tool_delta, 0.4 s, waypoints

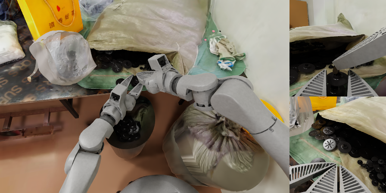R 27 529 399, -48 64 60, 77 -2 64, 1. L 19 557 396, 41 22 89, 91 -1 -41, 43. Camera 601, 9 87 48, 100 -10 0

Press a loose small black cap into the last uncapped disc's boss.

R504500499502501502503 L500500500500500500490
